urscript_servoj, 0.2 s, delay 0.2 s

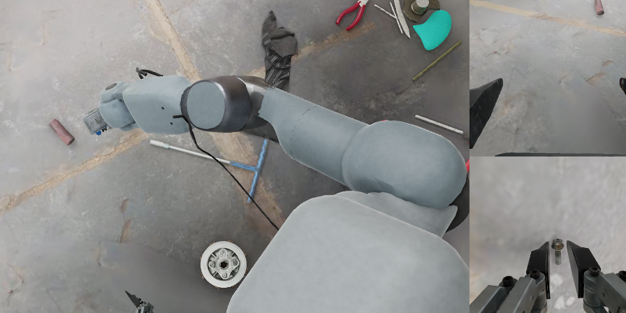R joints -6 90 -100 18 60 -28 -15, 633 -182 16, 35 -17 -92, 85 -35 39, 18. L joints 113 -75 -30 -122 -10 15 1, 304 211 234, 81 -12 -58, -14 -99 1, 101. Camera 109 41 1453, 14 -19 -97, -81 -59 0
servoj([-0.1117, 1.5637, -1.7443, 0.3062, 1.0420, -0.4884, -0.2635]) # right
rq_move(210) # right
servoj([1.9804, -1.3155, -0.5287, -2.1338, -0.1742, 0.2671, 0.0098]) # left
rq_move(0) # left

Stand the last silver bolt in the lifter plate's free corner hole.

servoj([-0.1167, 1.5647, -1.7468, 0.3002, 1.0382, -0.4861, -0.2634]) # right
rq_move(214) # right
